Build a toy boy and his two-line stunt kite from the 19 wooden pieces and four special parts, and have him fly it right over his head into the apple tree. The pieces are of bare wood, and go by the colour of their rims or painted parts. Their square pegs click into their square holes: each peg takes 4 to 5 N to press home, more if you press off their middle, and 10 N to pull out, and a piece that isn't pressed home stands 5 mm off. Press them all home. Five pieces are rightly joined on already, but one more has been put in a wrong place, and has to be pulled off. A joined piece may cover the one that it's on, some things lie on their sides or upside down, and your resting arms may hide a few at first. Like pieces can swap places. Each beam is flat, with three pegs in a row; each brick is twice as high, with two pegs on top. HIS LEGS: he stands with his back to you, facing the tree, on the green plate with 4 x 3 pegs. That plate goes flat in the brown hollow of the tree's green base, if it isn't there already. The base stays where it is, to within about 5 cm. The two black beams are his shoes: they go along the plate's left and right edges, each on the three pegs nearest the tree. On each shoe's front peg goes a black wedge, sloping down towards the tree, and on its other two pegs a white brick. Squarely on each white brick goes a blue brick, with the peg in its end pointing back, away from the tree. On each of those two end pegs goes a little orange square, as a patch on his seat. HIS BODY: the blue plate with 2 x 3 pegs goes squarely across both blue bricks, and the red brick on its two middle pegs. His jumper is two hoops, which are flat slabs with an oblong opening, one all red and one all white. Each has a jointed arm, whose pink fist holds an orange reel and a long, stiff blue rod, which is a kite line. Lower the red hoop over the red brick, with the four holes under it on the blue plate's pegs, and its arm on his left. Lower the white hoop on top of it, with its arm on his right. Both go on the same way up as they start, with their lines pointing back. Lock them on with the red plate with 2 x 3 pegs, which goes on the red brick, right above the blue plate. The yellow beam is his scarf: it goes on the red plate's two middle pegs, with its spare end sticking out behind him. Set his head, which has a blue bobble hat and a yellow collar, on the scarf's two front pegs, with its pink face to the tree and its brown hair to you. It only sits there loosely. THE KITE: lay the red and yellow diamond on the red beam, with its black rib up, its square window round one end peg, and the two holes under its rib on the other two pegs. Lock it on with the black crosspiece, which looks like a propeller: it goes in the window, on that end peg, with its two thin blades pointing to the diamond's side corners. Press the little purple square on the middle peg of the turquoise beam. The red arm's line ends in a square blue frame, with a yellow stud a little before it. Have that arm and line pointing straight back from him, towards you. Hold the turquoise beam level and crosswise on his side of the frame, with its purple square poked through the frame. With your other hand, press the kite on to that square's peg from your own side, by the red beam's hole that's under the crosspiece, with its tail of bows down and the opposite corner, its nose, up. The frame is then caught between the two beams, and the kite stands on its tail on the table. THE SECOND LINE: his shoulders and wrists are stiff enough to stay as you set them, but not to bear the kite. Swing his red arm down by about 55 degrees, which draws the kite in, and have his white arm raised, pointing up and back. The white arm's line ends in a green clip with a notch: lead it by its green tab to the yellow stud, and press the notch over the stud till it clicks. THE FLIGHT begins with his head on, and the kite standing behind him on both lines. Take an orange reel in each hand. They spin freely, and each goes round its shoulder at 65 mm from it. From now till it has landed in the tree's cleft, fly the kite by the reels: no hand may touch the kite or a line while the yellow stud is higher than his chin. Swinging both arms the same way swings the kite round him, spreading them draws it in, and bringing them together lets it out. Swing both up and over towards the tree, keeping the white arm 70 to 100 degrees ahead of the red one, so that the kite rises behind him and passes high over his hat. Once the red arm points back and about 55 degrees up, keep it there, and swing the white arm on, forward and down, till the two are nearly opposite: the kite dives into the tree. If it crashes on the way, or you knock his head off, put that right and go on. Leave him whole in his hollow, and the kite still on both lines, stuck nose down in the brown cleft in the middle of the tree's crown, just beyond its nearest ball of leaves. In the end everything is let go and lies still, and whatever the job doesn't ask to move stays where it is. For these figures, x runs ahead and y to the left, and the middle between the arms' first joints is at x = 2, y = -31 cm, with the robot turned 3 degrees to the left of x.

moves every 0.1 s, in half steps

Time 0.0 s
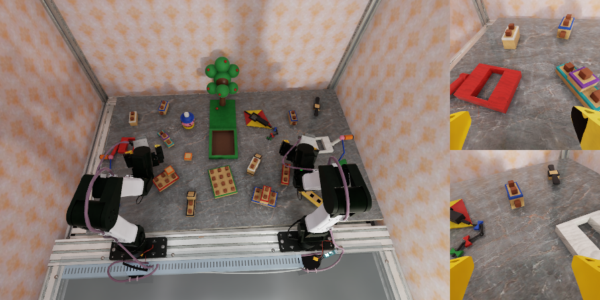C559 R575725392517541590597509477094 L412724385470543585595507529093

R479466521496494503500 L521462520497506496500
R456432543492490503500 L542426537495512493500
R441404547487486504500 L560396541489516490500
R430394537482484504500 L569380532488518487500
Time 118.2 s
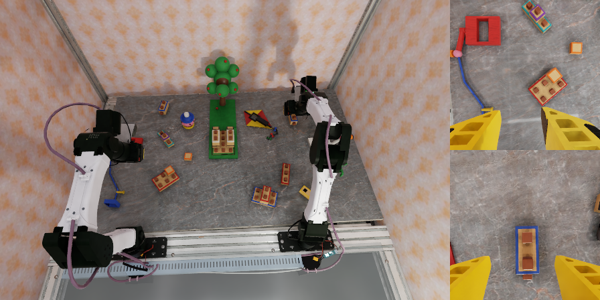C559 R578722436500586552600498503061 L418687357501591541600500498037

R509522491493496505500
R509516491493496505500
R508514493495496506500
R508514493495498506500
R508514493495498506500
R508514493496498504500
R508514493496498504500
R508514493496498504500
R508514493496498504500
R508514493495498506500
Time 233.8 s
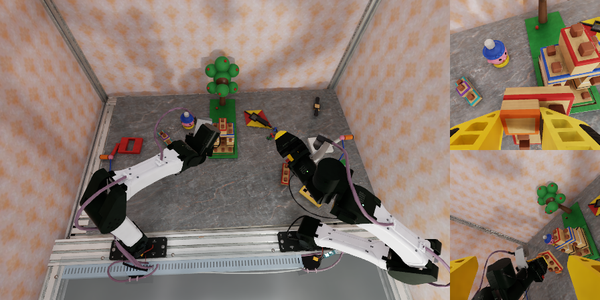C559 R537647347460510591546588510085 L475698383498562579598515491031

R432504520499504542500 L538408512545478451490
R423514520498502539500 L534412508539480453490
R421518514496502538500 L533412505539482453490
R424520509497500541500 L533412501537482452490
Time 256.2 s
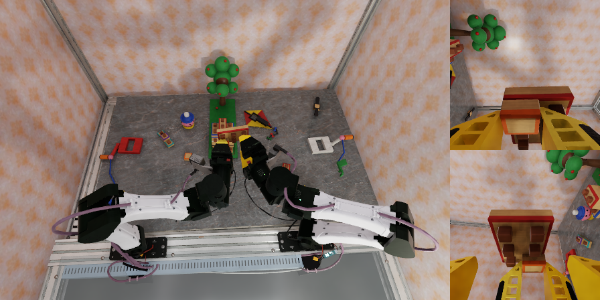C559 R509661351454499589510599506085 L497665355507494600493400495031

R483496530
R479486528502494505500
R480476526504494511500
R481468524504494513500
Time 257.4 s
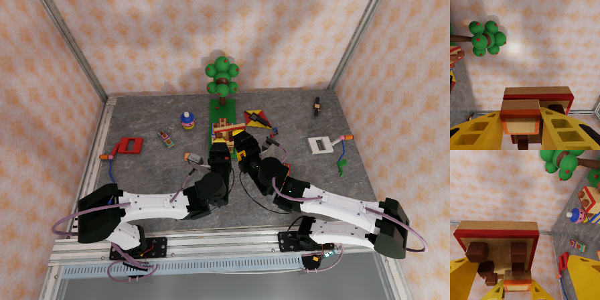C559 R506665359454504589515599504085 L495665357503495600493400495031

R491466509504498513500 L512500495
R491466509504498513500 L512500495
R492466507504498513500 L512500495
R492466507504498513500 L511500496
R492466507504498513500 L511500496
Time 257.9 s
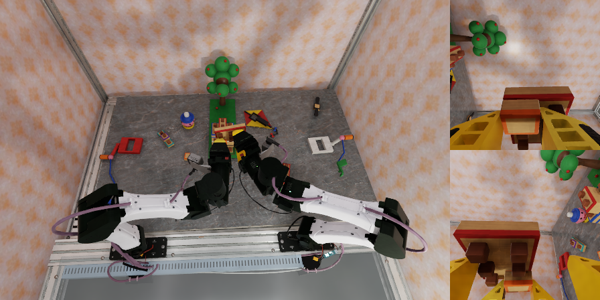C559 R506665359454503589514599504085 L495665357504495600493400495031

R492466507504498513500 L511500496
R492466507504498513500 L508500497
R492468507504498513500 L508500497
R496474507504498511500 L508502497
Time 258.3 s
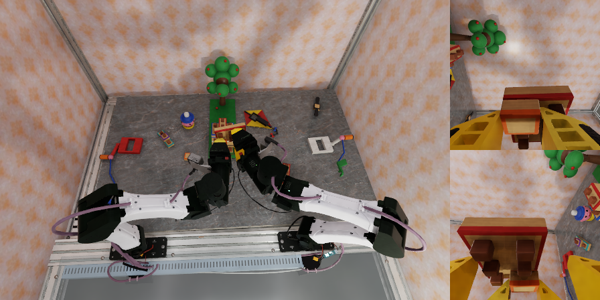C559 R504663359452501588512599505085 L495665357504494600492400495031

R502480505503500508500 L508502497
R504486504501502507500 L508502497
R501494503 L505502498
L504502500
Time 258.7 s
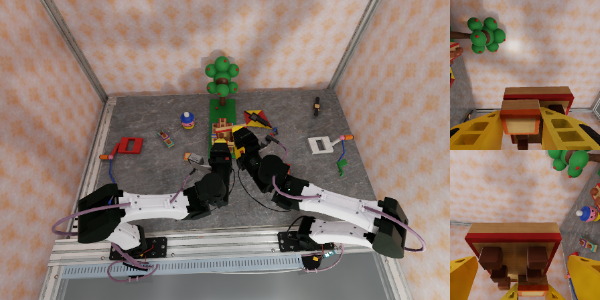C559 R504661360453499588509599506085 L496665356505494600492400495031

L504502500
L503502499
L503504499
L503504499
hold
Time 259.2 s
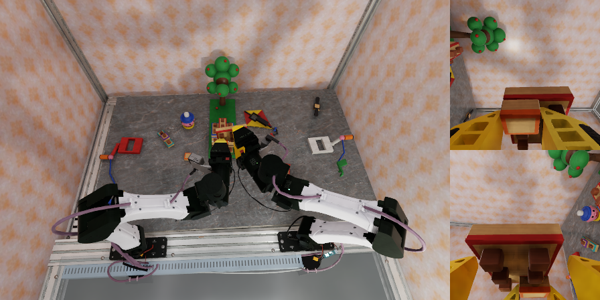C559 R504661360453499588508599506085 L496665356506494600492400495031

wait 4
R498498499
R498496499
R499496497501500498460
R499500497501500498460
R499502497499500497460
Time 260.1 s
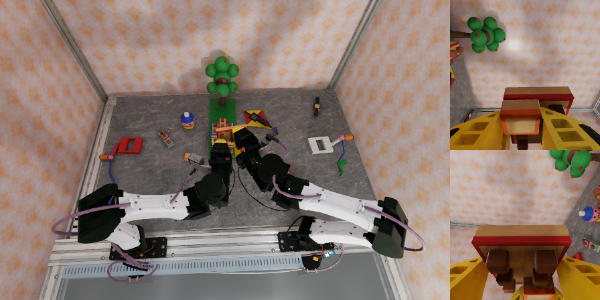C559 R504660360453498588508600506063 L496665356506494600492400495031

R499504497499500497460
R499504497499500497460
R499504497499500497460
R499504497
R499504497
R499504497
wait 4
R515500510500510500490 L510500494500504500490
R530498521500522500490 L521498486502510501490
R542498528500530500490 L526498479502514501490
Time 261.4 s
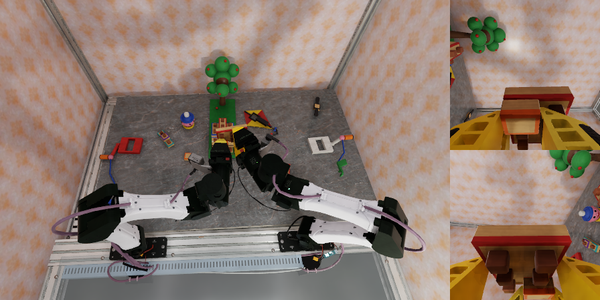C559 R504660360453498588508600506063 L496665356506494600492400495031

R553498533502536501490 L533498474502518501490
R564496538502542501490 L539498470502522501490
R573496543502548501490 L545498464502524501490
R580496546502552501490 L548496461502526501490
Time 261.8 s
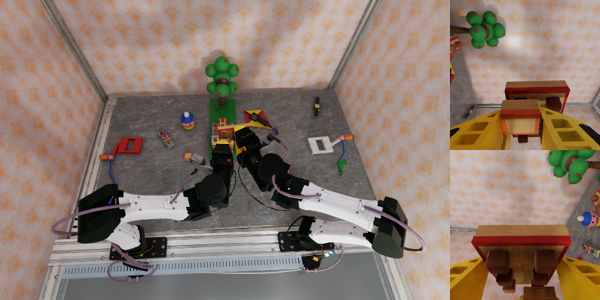C559 R508660363461499592508600505063 L500665353512494599493400495031

R579496544502552501490 L543496463502524501490
R555494525501534503490 L518498487502512501490
R538492517503526504490 L507498495500506500490
R530490512503518504490
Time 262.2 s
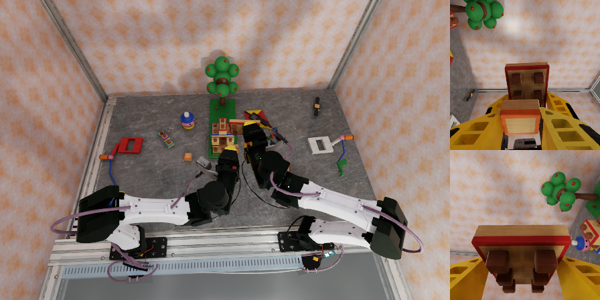C559 R515661366476499597510599503063 L504665349521493598492400495031

R520490510503514504490
R495490497503496504490 L486500511500494500490
R476492490504484502490 L477500520499488497490
R469494487504480502490 L473500522499486497490
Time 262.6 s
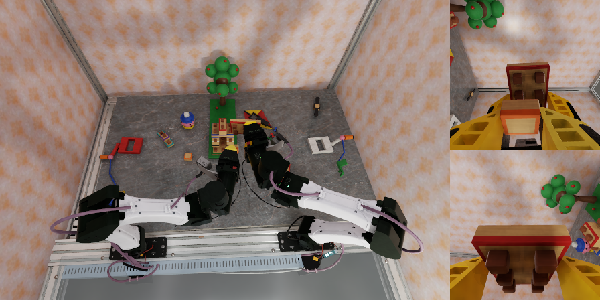C559 R515660366477499597510599503063 L504665349521494598493400495031

R462494488504474502490 L470500516499484497490
R461494489504472502490 L466500514499480497490
R460494491504472502490 L466502510499480497490
R468496493501480503490 L469500509499482497490
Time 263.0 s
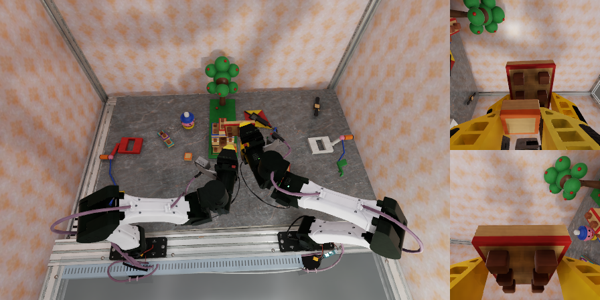C559 R511660365467499594510599504063 L503665350518494598493400495031

R471496495501482503490 L470500507499484497490
R474494498501484503490 L470500505499484497490
R474494498501484503490 L470500505499484497490
R474496498501484503490 L470498505499484497490
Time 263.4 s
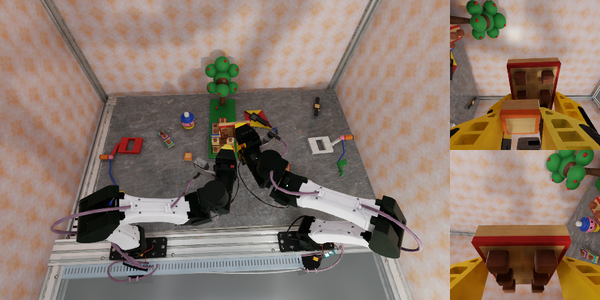C559 R507660364459499591510599505063 L501666351514495599493400495031

R476496499501484503490 L469498505501484498490
R482496500501486503490 L471498504501484498490
R488494501502490505490 L476496504501486498490
R495492502502494505490 L478494505501488498490
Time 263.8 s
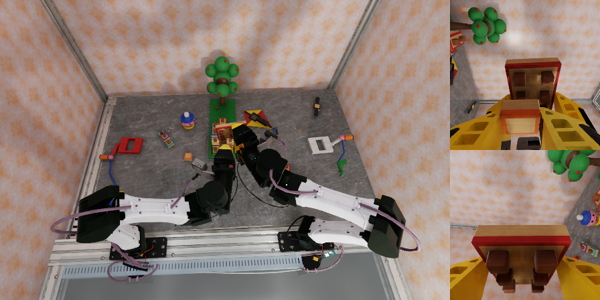C559 R504661364454500589510599505063 L499666351511495599493400495031

R496492503 L481496506501490498490
R498494504 L482496504501490498490
R498492504 L482496504501492498490
R498492504 L484498505501492498490
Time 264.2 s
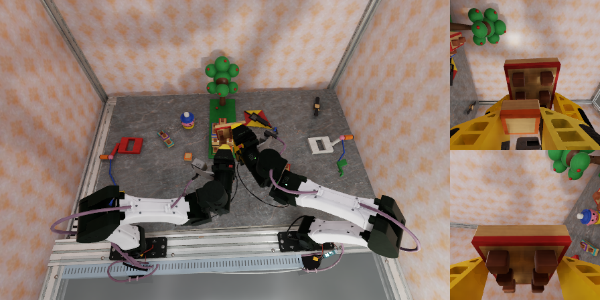C559 R504661364453500588510599505063 L499666351510494599493400495031

R500492504 L484498505501492498490
R501492503 L482498504501492498490
R501492503 L482498504501490498490
R501492503 L482498504501490498490
R501492503 L484496505501490498490
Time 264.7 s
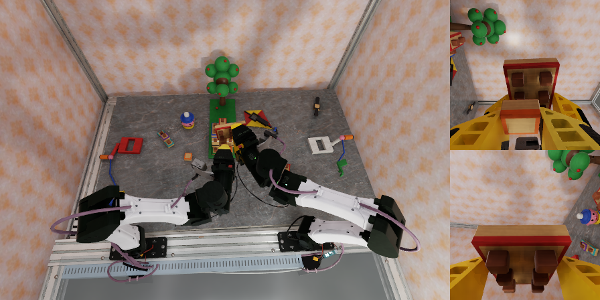C559 R504661364453500588510599505063 L499665351510494599492400495031

R501492503 L484498505500492500490
R501492503 L484498505500492500490
R499492502 L485498504500492500490
R500492500 L485500504500492500490
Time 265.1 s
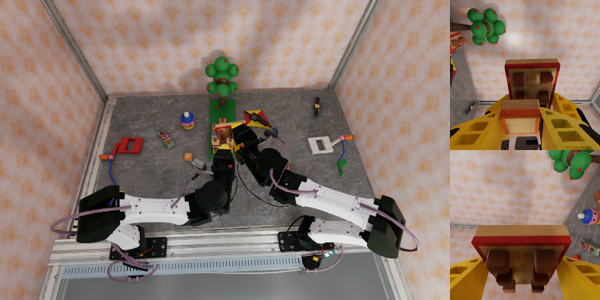C559 R504660364453499588509599505063 L499665351510494599492400495031

R500494500 L484500505498492499490
L484498505498490499490
L484500505500490500490
L476482486500492496490
L468464466500492491490
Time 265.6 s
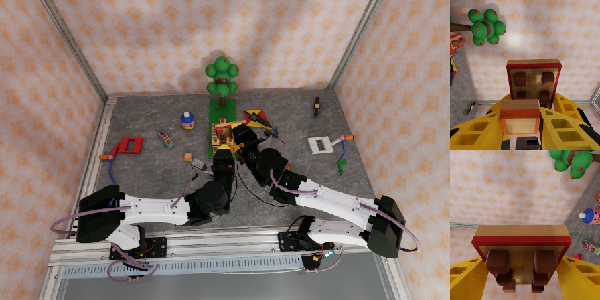C559 R504660364453499588508599506063 L499665350510494599492400495031

L460436464502492487490
L448414474503490486490
L445406490501488485490
L445402495502490487490
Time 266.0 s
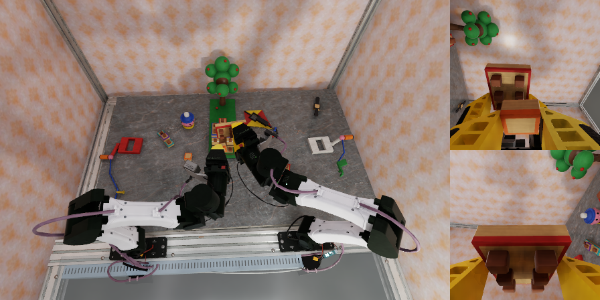C559 R504660364453498588508600506063 L494655346508492599485401494031

L445400493500492491490
L445408493500494496490
R506460487511496492490 L435404492500494496490
R514416476523492485490 L426400492499494497490
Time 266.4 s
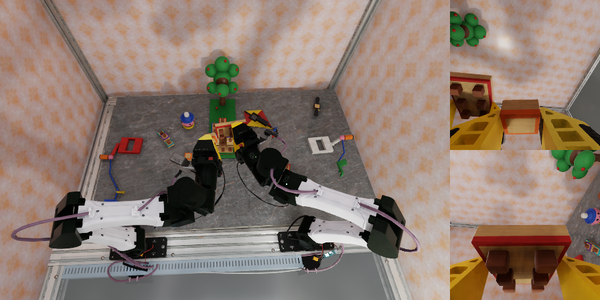C559 R504658364452497588508599508063 L487641344507491599479403492031

R517394466533490474490 L430416501500494509490
R523392458537488467490 L438434512502492519490
R521416457535490457490 L466472528501492538490
R515440456532490449490 L488496543501492552490
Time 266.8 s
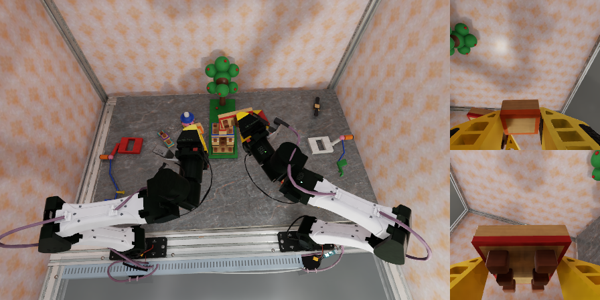C559 R507638359447484584515595527063 L479633346505490599484402491031

R515452456532490444490 L500508549499494560490
R517452453534490445490 L504510551499496560490
R524452447537490447490 L504510551499498560490
R527450446538490450490 L498510548497498559490
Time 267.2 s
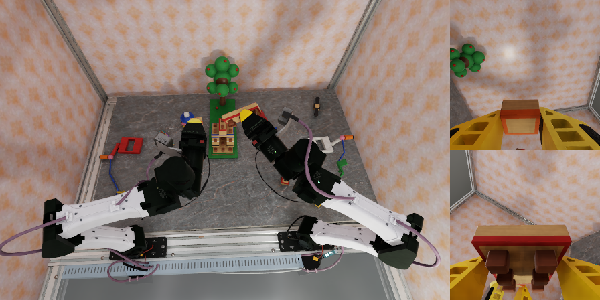C559 R511627353441481578531584544063 L478636353504493600512401492031

R530454444538492450490 L492508547496498558490
R533456443538494450490 L488506547495500555490
R535464444538494450490 L485510548493500555490
R533472443538494450490 L483514547492500556490
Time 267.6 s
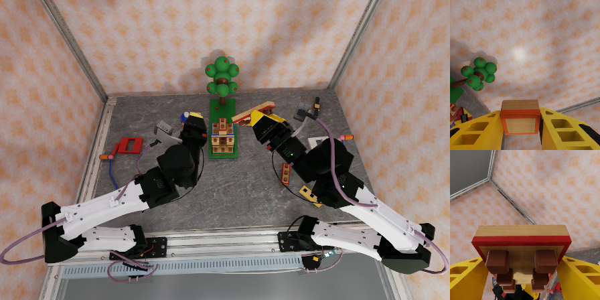C559 R517615345436475572542567561063 L475639361505497600538407496031

R521512454531496446490 L479516546490500555490
R511548470522498442490 L477516547488500555490
R497588483514500436490 L471518544488500552490
R493608487509500433490 L470518543488502552490
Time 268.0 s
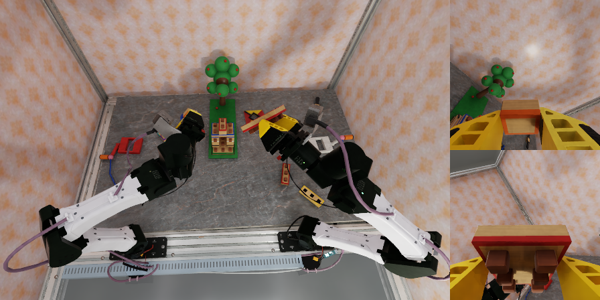C559 R521616340431479569554549568063 L471645368504506600560420502031

R493620492505500431490 L464522540486502551490
R495632493502500429490 L462522539484502550490
R498632490502498429490 L458522535482502549490
R504630488503496430490 L456522534480504548490
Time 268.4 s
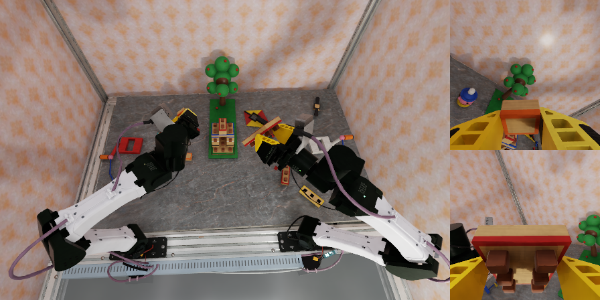C559 R521629339429497570566530569063 L465651373503517599578437508030

R509628487504496433490 L452526530479504546490
R512628484504494433490 L450528529478504545490
R516626481504492433490 L447530525476506544490
R520622479504490433490 L445530522476506544490
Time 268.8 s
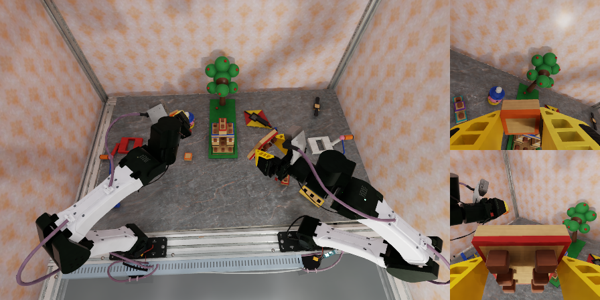C559 R523642338429514569571509570063 L457659377500531595589457514030

R523622476503488435490 L440530517473508540490
R526622475503488435490 L438530512471510539490
R529624472502486434490 L437530506471510537490
R532622471502484434490 L435532501469512536490
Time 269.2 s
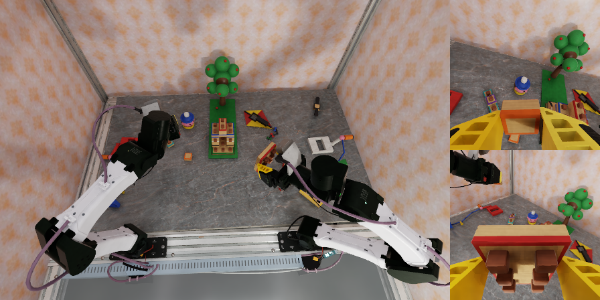C559 R526655335432530567567490573063 L447667378496547588596477516030

R538620470501482436490 L434534494468512533490
R541618467501482436490 L434534489465514530490
R544616466501480436490 L433534482464516527490
R546614465501480436490 L434534476462516523490
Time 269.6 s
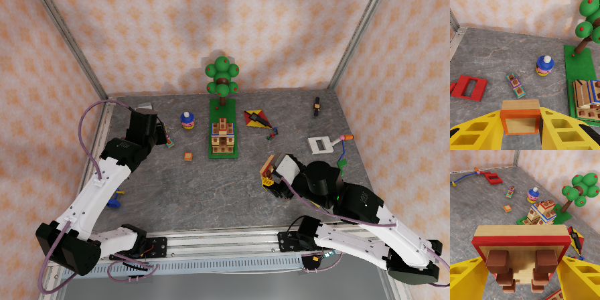C559 R530668332437546562557472578063 L435675376493563577599493515030

R552612463500478437490 L436534466461518521490
R556610463500478437490 L437532460459520515490
R560606465500478437490 L442532451459520511490
R561602463497476438490 L445532444459520506490
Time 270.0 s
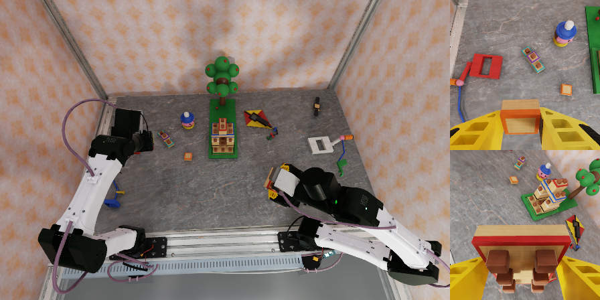C559 R535680328444560557541460582063 L425683369493579561600502509030

R551584470498482450490 L466522456469518505490
R542580474494482450490 L470518452469518500490
R535580479491482446490 L470516445467520495490
R532570485490486453490 L471508454476514495490
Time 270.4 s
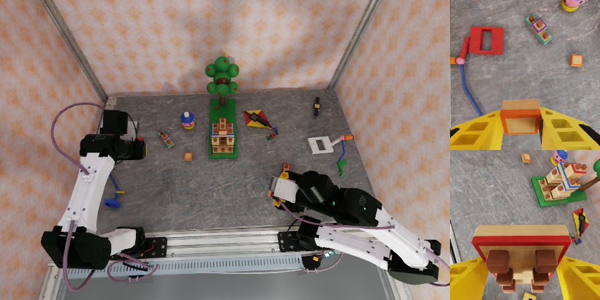C559 R539686325451570552527455585063 L419688360498589546600501503030

R511568496486488448490 L485500472486512497490
R494562504480488445490 L498492490496510500490
R481564511476490441490 L499488502500506500490
R478556513477490444490 L497484505
